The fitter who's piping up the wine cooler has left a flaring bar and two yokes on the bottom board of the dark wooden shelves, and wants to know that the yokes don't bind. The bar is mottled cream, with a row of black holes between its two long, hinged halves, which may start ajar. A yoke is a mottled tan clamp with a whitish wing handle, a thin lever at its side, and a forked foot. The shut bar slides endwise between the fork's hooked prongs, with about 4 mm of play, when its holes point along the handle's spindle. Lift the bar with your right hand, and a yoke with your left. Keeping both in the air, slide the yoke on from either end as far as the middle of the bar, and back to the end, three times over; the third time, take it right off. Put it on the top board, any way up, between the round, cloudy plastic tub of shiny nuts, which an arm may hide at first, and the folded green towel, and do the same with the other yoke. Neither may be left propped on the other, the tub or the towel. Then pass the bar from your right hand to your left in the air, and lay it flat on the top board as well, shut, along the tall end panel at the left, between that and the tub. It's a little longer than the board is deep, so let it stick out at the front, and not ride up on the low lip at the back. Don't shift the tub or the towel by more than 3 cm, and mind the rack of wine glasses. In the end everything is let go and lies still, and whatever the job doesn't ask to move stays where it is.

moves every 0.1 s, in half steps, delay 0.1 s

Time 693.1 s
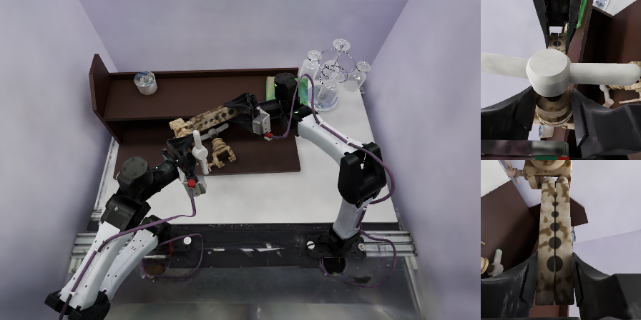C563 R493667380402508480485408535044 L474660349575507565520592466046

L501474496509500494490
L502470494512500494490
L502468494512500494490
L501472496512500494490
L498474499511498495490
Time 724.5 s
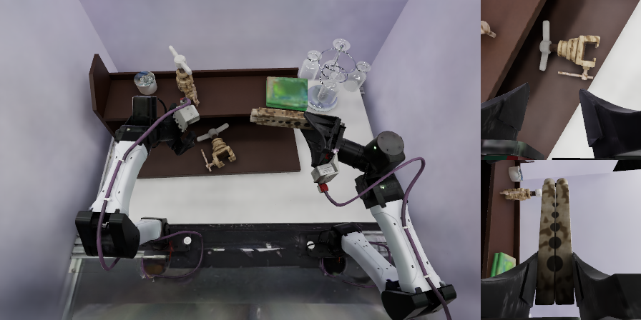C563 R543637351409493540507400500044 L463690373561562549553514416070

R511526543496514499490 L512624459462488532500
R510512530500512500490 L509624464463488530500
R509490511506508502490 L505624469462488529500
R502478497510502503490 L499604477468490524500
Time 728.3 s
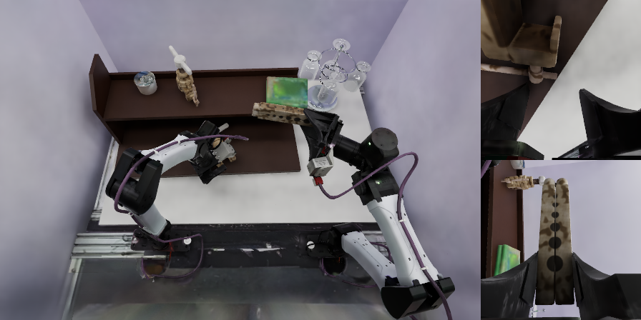C563 R545641357412495546507400502044 L472735359519597511552499415070

L558488488504498495500
L562488486504498495500
L566488491505496494500
L574488494503496492500
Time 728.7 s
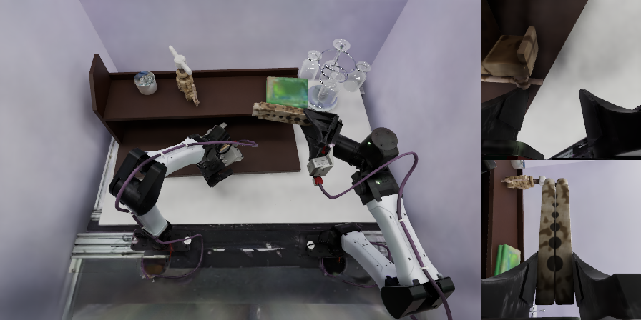C563 R545641357412495546507400502044 L478736355517598511551501414070

L580486506504496491500
L587486514504498491500
L593486526505498489500
L591484534507498488500
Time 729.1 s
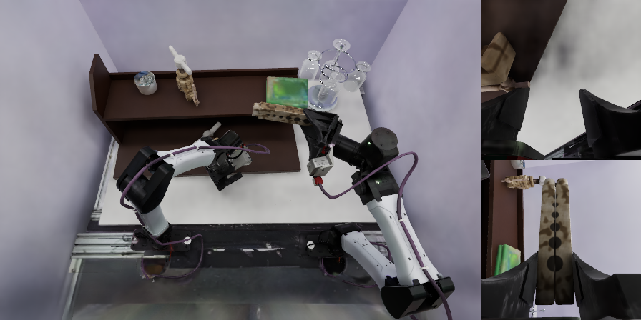C563 R545641357412495547507400503044 L486736352515598510552500414070

L587484544507498488500
L585484550509498487500
L582484555511500485500
L578484559512502484500
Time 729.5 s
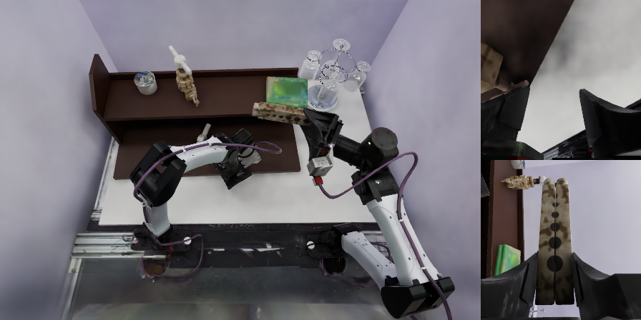C563 R545641357412495547507400503044 L493736354513599507554500416070

L568482557514504481500
L558478552516504482500
L540450534522508474500
L528420523528512468500
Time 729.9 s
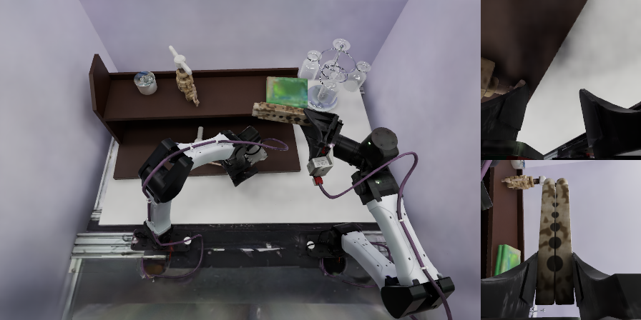C563 R545641357412495547507400503044 L499735356515599508553499415070

L502402531535516459500
L480390537540520452500
L462408556538520451500
L451436571536520454500
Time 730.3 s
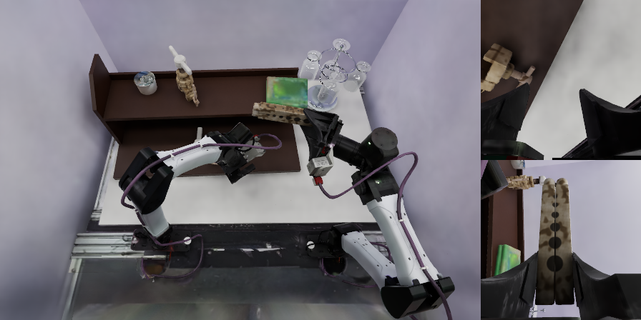C563 R545641357412495547507400503044 L497725358530593520550502413070

L458460568530522462500
L461468563532526464500
L468460564534528463500
L472454562536528462500
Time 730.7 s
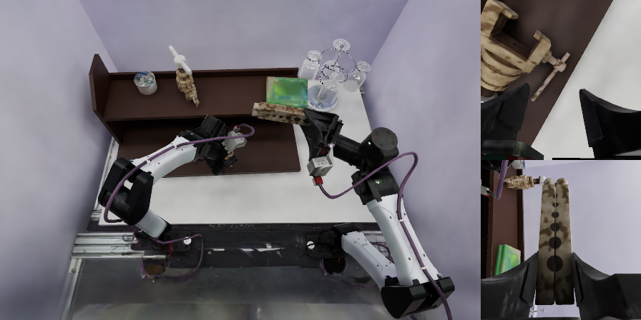C563 R545641357412495547507400503044 L486723367544586527548503412070

L488450551531524468500
L497454542530524472500
L500458534526522474500
L494460532525520476500
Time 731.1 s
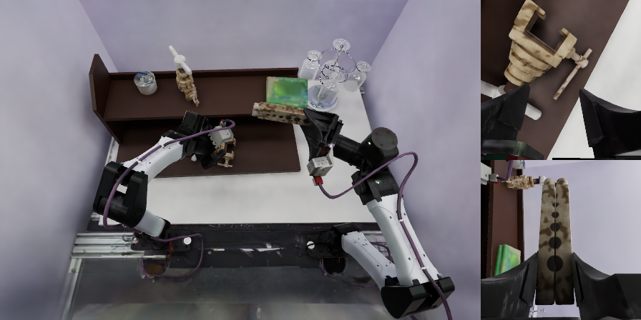C563 R545641357412495547507400503044 L480721373555577532544506410070

L491458533523516479500
L494460528523516482500
L501462523520516483500
L500466520519514484500
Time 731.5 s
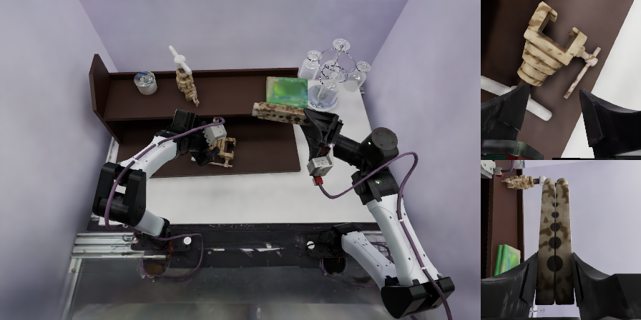C563 R545641357412495546507400502044 L477720377561572534542507409070

L497466520519512484500
L496470519518512486500
L498470516517512487500
L503472512514510488500
